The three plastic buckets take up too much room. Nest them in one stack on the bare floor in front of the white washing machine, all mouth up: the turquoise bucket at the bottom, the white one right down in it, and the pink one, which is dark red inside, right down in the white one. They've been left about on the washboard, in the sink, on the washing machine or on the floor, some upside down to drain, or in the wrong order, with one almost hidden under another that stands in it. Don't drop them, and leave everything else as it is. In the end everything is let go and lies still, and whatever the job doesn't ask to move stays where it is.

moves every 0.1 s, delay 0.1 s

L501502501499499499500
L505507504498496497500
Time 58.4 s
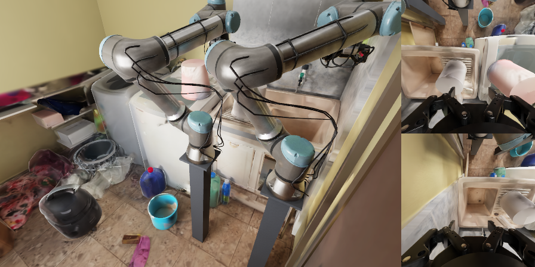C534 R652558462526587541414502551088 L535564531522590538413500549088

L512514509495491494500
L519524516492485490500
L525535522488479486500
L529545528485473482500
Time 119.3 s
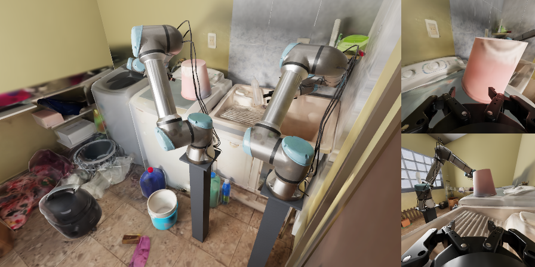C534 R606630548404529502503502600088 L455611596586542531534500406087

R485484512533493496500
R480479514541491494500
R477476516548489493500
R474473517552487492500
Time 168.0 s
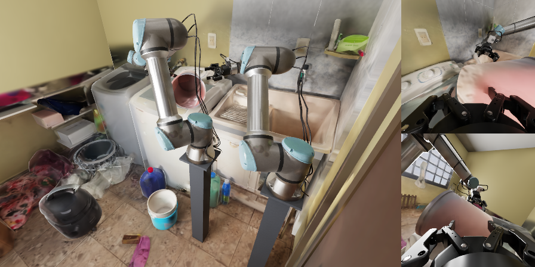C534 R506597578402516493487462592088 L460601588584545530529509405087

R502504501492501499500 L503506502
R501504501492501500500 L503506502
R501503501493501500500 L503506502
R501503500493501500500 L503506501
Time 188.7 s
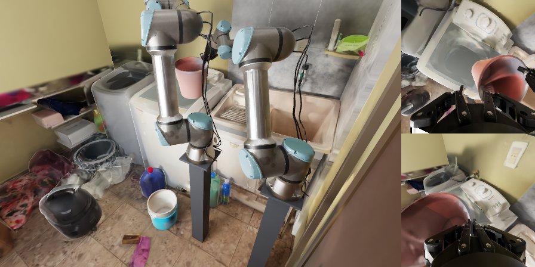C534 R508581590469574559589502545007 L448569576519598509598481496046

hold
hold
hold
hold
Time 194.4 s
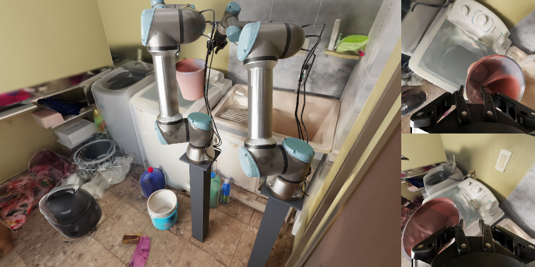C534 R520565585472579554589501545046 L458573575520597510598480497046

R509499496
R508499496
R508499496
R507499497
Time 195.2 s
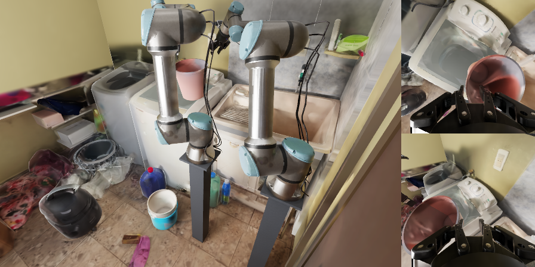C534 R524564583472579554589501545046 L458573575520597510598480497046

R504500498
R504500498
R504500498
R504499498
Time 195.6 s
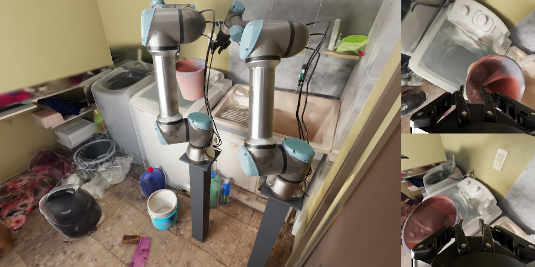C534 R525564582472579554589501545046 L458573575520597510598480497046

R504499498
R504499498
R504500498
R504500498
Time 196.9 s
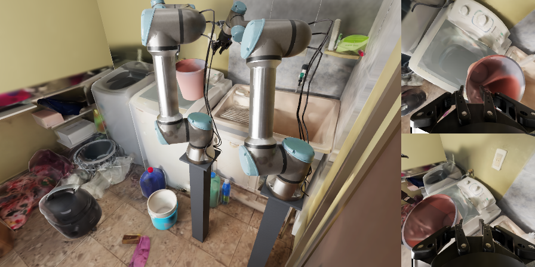C534 R527564581472579554589501545046 L458573575520597510598480497046

L498516497
L498516497502500498500
L498517497
L499518498
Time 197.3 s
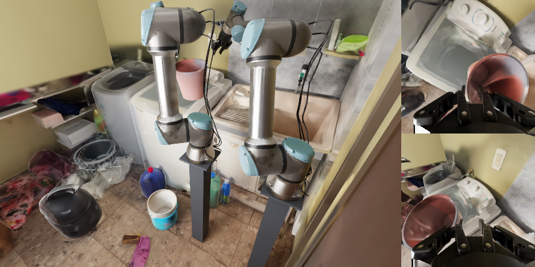C534 R527564581472579554589502545046 L457577575521597511598479497038

L500519499
L501519500
L501520501
L501520501
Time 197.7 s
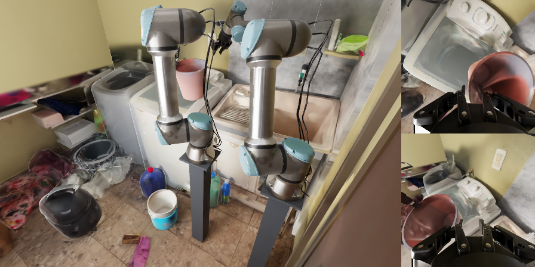C534 R527564581472579554589502545046 L457581575522597512598478497038

L502520502
L502516501
L502515501500500500491
L502515501500501500491
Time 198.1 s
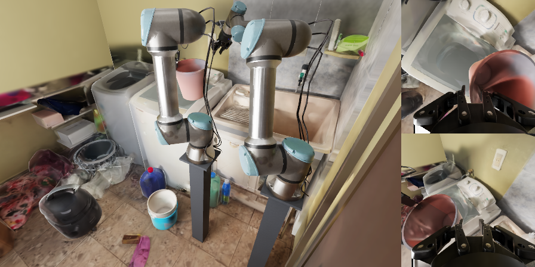C534 R527564581472579554589502545046 L457586575522597512598478497038

L502511501500501500463
L501508501500501500463
L501505501500500500468
L501503500500500500471
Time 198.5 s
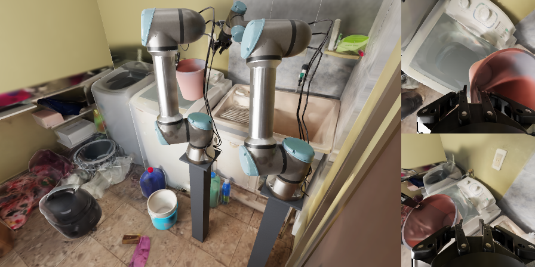C534 R527564581472579554589501545046 L457588575522597512598478496023

L501502500500500499482
L501502500499500499493
L501502499499500499494
L501502499499500500494
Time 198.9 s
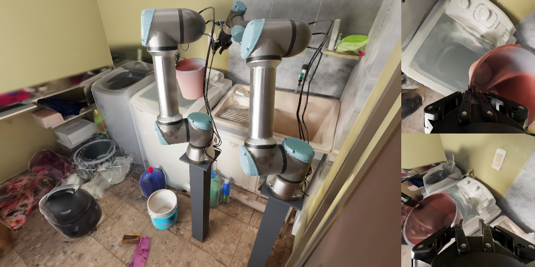C534 R527564581472579554589501545046 L457588576522597513597478496006

L500502499
L500502499
L500502499
L501502499
L501498499
L501494499
L501488499
L500482500
L500477501
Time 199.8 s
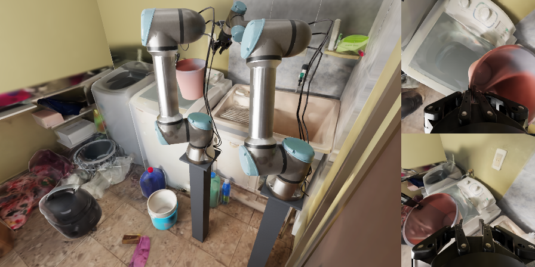C534 R527564581472579554589502545046 L457587575522597512598478496006

L500475500
L500480500
L500486500
L500492500
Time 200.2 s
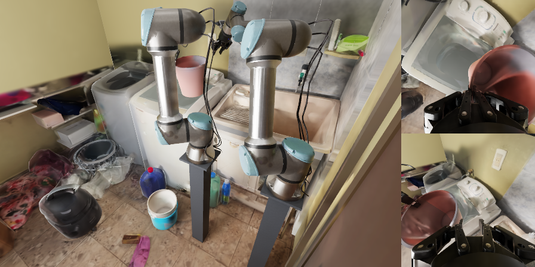C534 R527564581472579554589502545046 L457582575522597512598478496006

L500495500
L500497500
hold
hold
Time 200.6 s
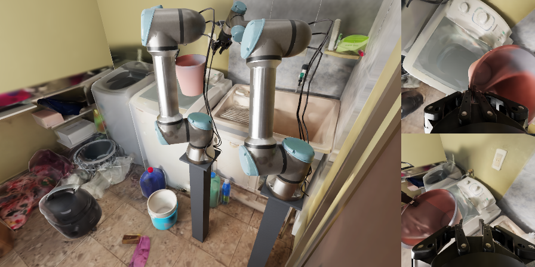C534 R527564581472579554589502545046 L457581575522597512598478496006

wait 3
L491501492
L466502470499499502494
L434502436497498504494
L404502396494497506494
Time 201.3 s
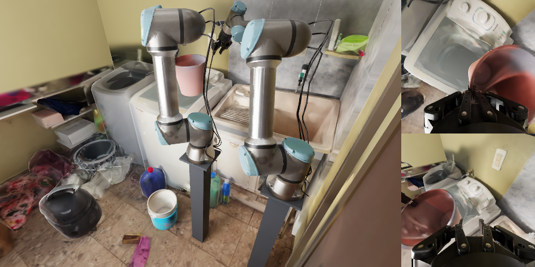C534 R527564581472579554589502545046 L455581573522597512598479497006

L417501407494498505494
L410501380492498505494
L436501408494498503494
L433502384493498503494
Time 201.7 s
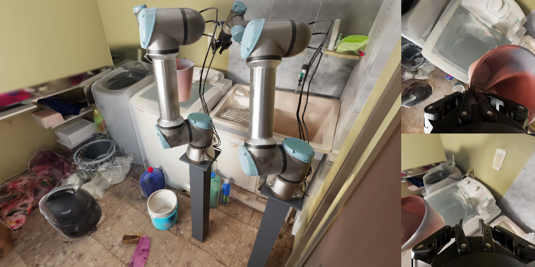C534 R527564581472579554589502545046 L433581551517598508599483499006

L452502411495499502494
L452502392493499502494
L459502390493499501494
L467502401494499501494
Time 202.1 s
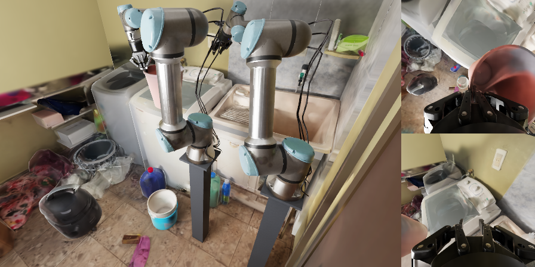C534 R527564581472579554589502545046 L420581527515599503599485501006

L478501426495499500494
L488501453497499500494
L494501474
L498501487
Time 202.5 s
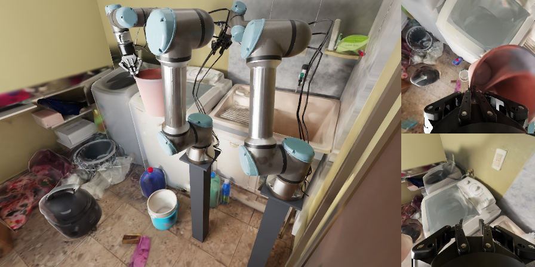C534 R527564581472579554589501545046 L413581507514599499599486503006

L499500493
L500500497
hold
hold
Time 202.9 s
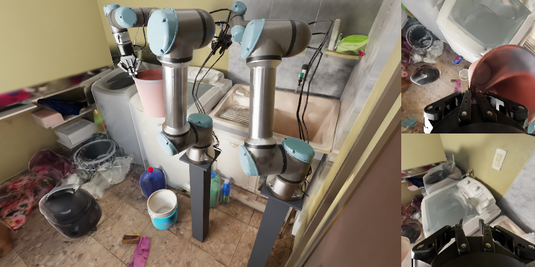C534 R527564581472579554589501545046 L413582505514599498599486503006

hold
L498503502
L493512506
L484526512
L473545519500501500494
L462565525
L454585529499502500494
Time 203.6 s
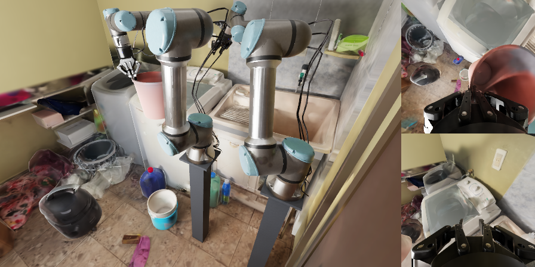C534 R527564581472579554589501545046 L409587507514599498599486503006

L447605529
L444624527499503500494
L457601519
L458613514
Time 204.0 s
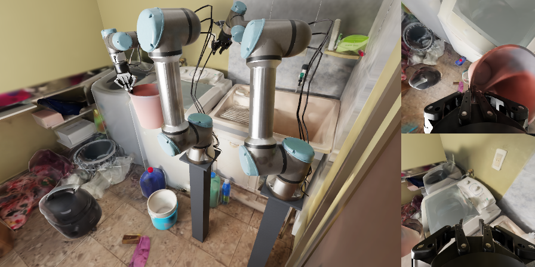C534 R527564581472579554589501545046 L398610514514599497599486502006

L460626507500502500494
L469602503
L470620496500502500494
L475633488499502500494
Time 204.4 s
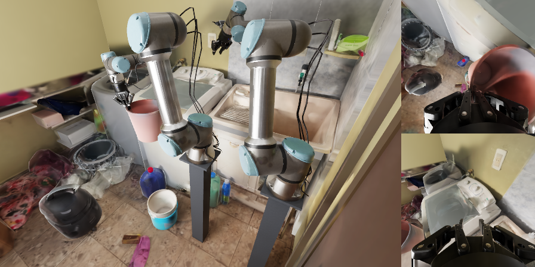C534 R527564581472579554589501545046 L388637517514599497599486500006

L482609488
L486624479499502500494
L493633469499503500494
L496607473
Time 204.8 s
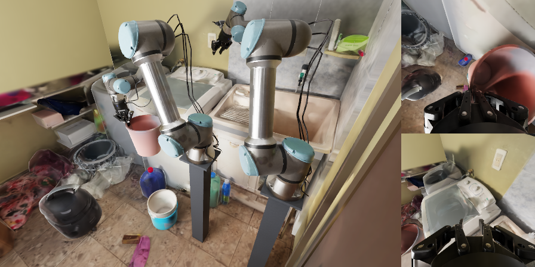C534 R527564581472579554589501545046 L383665514514599496599486498006

L503618464
L511622456499502500494
L511597463
L519602455500502500494
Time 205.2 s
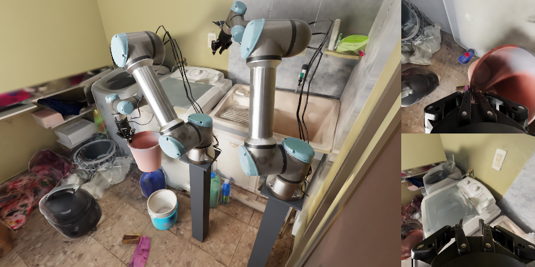C534 R527564581472579554589501545046 L383693505514599495599486497006

L526602449500502500494
L533604441500503499494
L540602437
L543592437499503499494
